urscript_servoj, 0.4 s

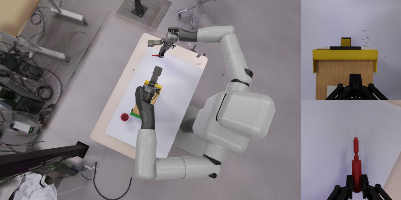R joints 71 59 -93 -71 73 53 13, 490 -383 43, 23 11 -97, 37 -93 -2, 13. L joints -107 23 103 -92 -75 53 -35, 400 -60 265, 2 -41 -91, -100 -6 1, 0. Camera 313 192 1240, 8 -17 -98, -91 -42 0
servoj([1.2419, 1.0233, -1.6243, -1.2443, 1.2763, 0.9185, 0.2300]) # right
rq_move(208) # right
servoj([-1.8590, 0.4031, 1.8009, -1.6140, -1.3055, 0.9210, -0.6024]) # left
rq_move(255) # left

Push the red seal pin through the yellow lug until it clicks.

servoj([1.2431, 1.1327, -1.5831, -1.3232, 1.4191, 0.9328, 0.3948]) # right
rq_move(255) # right
servoj([-1.8883, 0.3962, 1.8351, -1.6140, -1.3287, 0.9019, -0.5949]) # left
